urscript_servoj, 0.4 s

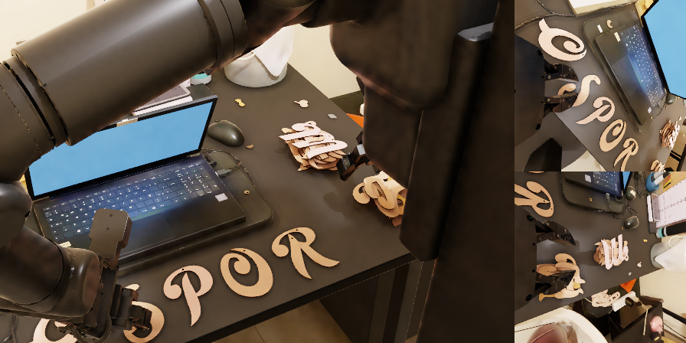R joints 26 -4 12 -128 -30 57 -40, 307 -156 77, 53 -8 -84, -14 -99 1, 61. L joints 36 75 -28 -104 44 0 3, 208 356 20, 44 -30 -85, -58 -81 -1, 29. Camera -487 483 838, 70 -37 -61, -46 -89 0
servoj([0.4588, -0.0745, 0.2093, -2.2287, -0.5215, 1.0016, -0.6921]) # right
rq_move(107) # right
servoj([0.6205, 1.3097, -0.4866, -1.8077, 0.7664, 0.0071, 0.0545]) # left
rq_move(185) # left

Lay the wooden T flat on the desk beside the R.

servoj([0.4910, -0.1129, 0.1986, -2.1750, -0.6144, 0.8617, -0.7710]) # right
rq_move(104) # right
servoj([0.6201, 1.3097, -0.4873, -1.8075, 0.7682, 0.0069, 0.0541]) # left
rq_move(184) # left
